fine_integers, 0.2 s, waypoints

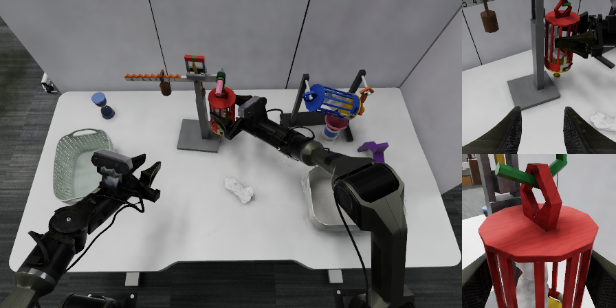R 499 31 174, 61 79 -9, 79 -61 -1, 71. L 295 192 244, 78 -42 -46, -47 -88 0, 33. Camera -1 11 857, 46 0 -89, -1 -100 0
49923,3083,17363,-17645,-8541,-15983,7078,29541,19216,24355,24173,-6089,14623,3330

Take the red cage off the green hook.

48699,3256,18536,-17508,-8576,-16188,3062,29541,19216,24359,24173,-6089,14624,3438
